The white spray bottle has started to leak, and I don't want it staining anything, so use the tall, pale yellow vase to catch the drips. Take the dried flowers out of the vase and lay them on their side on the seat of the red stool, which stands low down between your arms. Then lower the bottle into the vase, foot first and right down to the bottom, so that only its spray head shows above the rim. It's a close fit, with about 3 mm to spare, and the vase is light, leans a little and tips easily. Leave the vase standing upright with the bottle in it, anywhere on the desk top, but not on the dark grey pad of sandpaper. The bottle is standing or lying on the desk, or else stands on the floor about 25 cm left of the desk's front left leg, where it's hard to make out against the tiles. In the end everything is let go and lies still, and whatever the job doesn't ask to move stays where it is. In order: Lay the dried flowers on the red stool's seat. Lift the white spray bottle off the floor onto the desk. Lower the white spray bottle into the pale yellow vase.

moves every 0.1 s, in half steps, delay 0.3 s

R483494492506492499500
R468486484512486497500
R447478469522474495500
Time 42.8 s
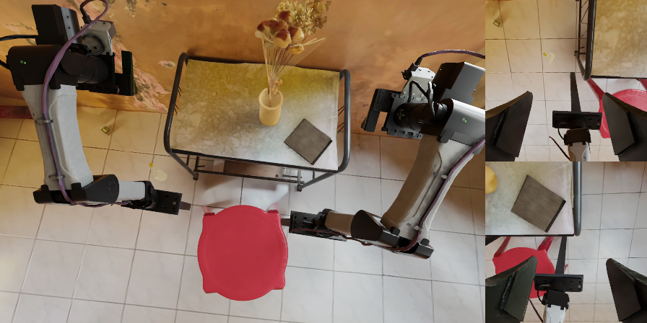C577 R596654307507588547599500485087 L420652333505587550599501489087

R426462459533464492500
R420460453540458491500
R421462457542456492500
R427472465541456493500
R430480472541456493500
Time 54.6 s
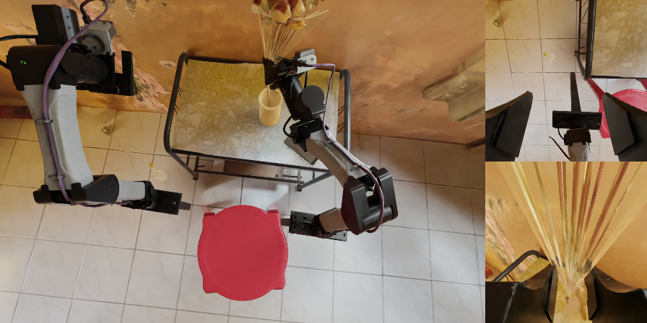C577 R522652362461482590589515542030 L420652333505587550599501489087

R492380493
R497396493
R501438493
R504472494497506497490
R505494496497504497490
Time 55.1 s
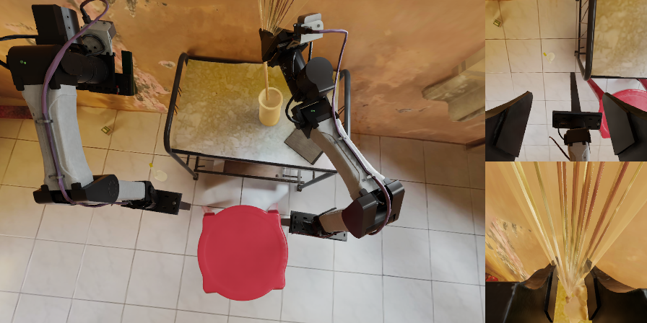C577 R517628364460479589589516543030 L420652333505587550599501489087

R505492496
R504480494
R504476494505504502490
R504474494507504501490
R504474494507504501490
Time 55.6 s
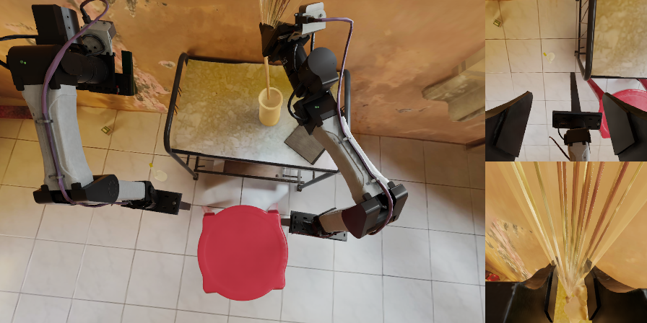C577 R517625363460483590589516542030 L420652333505587550599501489087

R504478494507502501490
R502480495
R502484495
R502484495
R502484495
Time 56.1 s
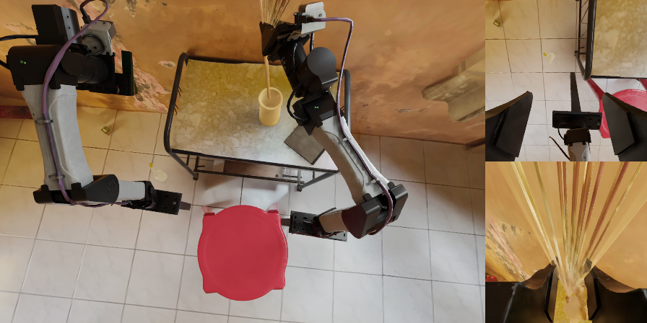C577 R517624363462483591590515541030 L420652333505587550599501489087

R502484495
R502484495
R502486495
R502488495
R500490496
R499496498
hold
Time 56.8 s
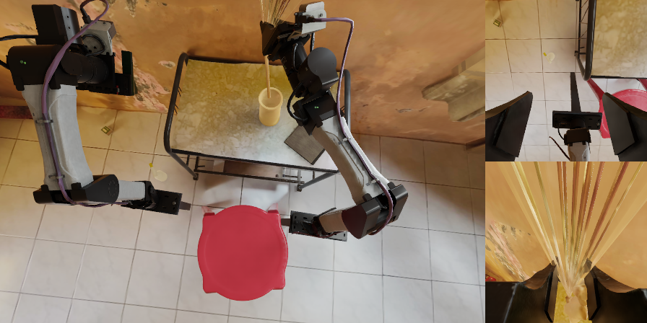C577 R517623363462482591590515541030 L420652333505587550599501489087

R498504501
R498506501
R498504501
R498506501
R498504501
R489496476498490495490
R480484450497482488490
R473478426494474483490
R468478409494468481490
R466486406492464477490
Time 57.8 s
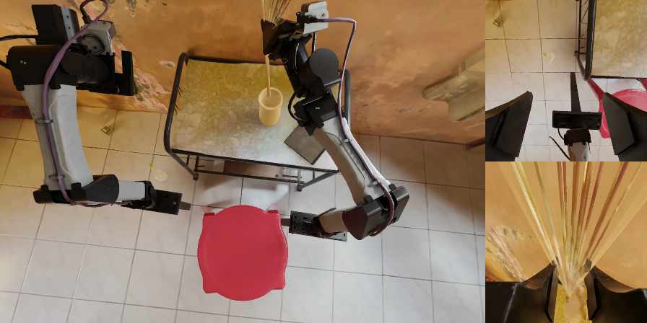C577 R517621362462480590590515541030 L419652333505587550599501489087

R470508434491472480490
R471522436488472479490
R470532433487470475490
R469532417486466473490
R475526430488472479490
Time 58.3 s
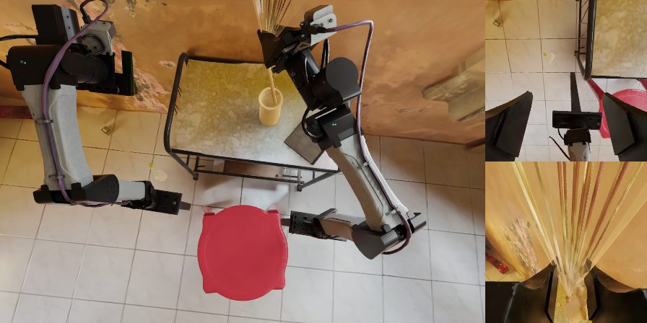C577 R514611346447480583583507555030 L419652333505587550599501489087

R479522424489472481490
R479526419488470479490
R479530409487466477490
R482528425489470481490
R485528423491470480490
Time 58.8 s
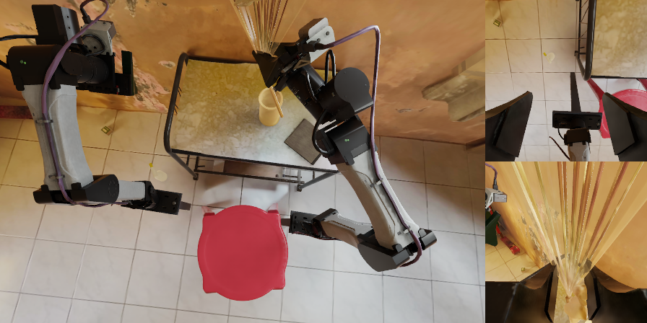C577 R510610333434487574574500567030 L419652333505587550599501489087

R485534419491468480490
R484538406490466478490
R487536422489470481490
R489540422489470481490
R491548421488468479490
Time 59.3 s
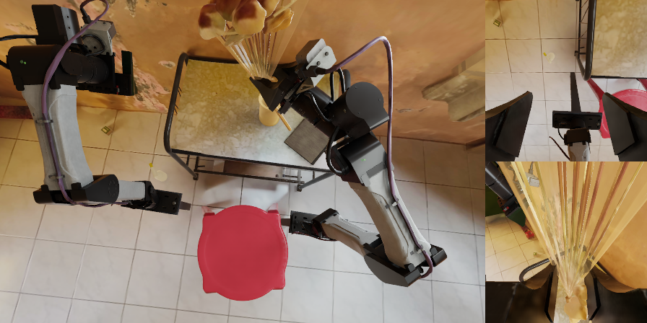C577 R508610317422493562562495578030 L419652333505587550599501489087

R489552408487464477490
R492546424489470481490
R493548422489470481490
R494554419486468480490
R495560410486464478490
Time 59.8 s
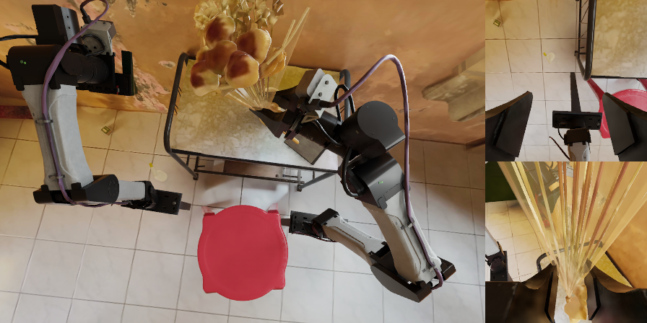C577 R508610301412499548547490587030 L419652333505587550599501489087

R497554429487470482490
R498558428487468482490
R498564422486466480490
R497570411486462478490
R499578406485458476490
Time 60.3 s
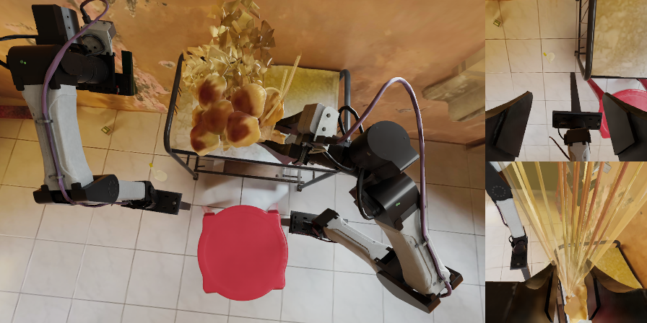C577 R508612286406504533532486594030 L419652333505587550599501489087

R502584407486456473490
R502586416484458474490
R499592415483456472490
R500596412483454472490
R499588424484460474490
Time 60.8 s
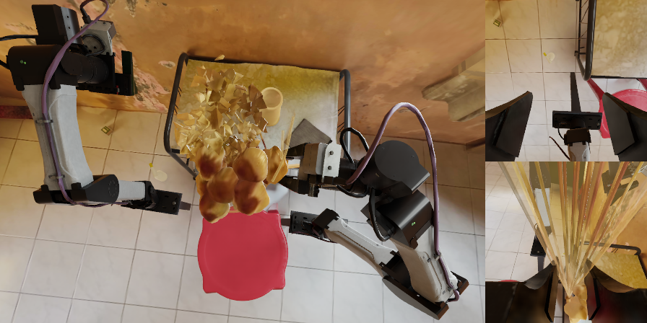C577 R509615270401509512511482598030 L419652333505587550599501489087

R499592426484456474490
R497596425486454473490
R496588438485460476490
R488594440487458475490
R485600443488456474490
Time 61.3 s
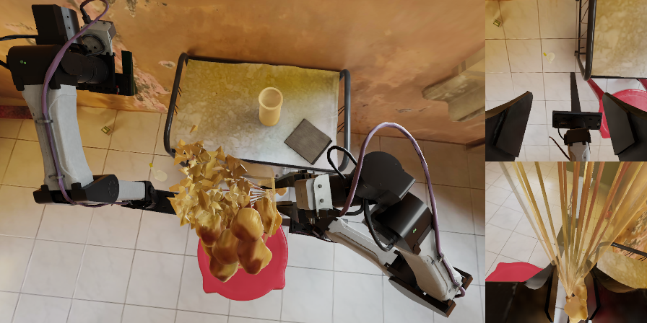C577 R509623255402517489486482597030 L419652333505587550599501489087

R484594450487460475490
R478600457488464474490
R470606463488464474490
R459620463490462472490
R467596475489472476490
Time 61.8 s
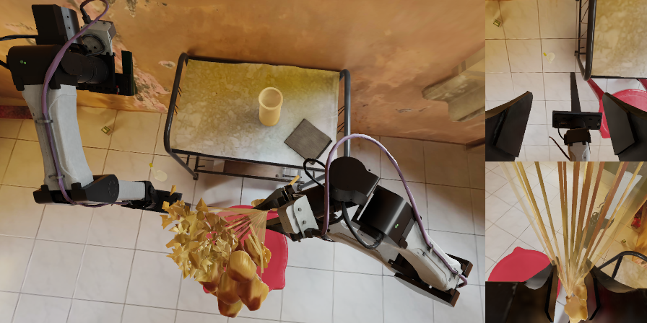C577 R508633245409523467462481591030 L419652333505587550599501489087

R467590480494476481490
R466590478496476482490
R462598473499474483490
R465592481496478482490
R467600486498482481490
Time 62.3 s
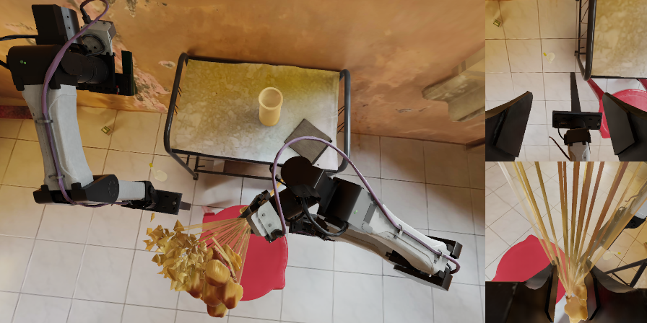C577 R501648240418533452446487583029 L419652333505587550599501489087

R467602486501484482490
R465612481501482482490
R472600486501486482490
R475604489503488481490
R476604487503488483490
